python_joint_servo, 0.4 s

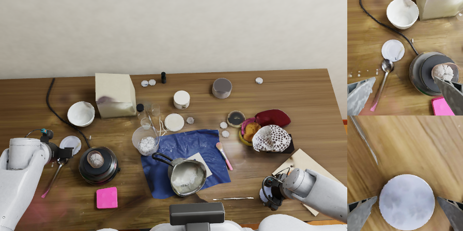R joints -31 0 -20 -111 35 26 21, 219 -336 15, 11 18 -98, 87 -50 0, 82. L joints 177 -11 -168 -109 -92 59 6, 357 439 216, 37 -3 -93, -8 -100 0, 82. Camera -34 51 1291, 43 -2 -90, -4 -100 0
right.servo_j([-0.542, 0.002, -0.355, -1.943, 0.611, 0.447, 0.367])
right.gripper.move(0.082)
left.servo_j([3.096, -0.193, -2.935, -1.911, -1.613, 1.036, 0.108])
left.gripper.move(0.082)

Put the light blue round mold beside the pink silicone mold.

right.servo_j([-0.544, -0.006, -0.356, -1.933, 0.612, 0.444, 0.371])
right.gripper.move(0.072)
left.gripper.move(0.083)
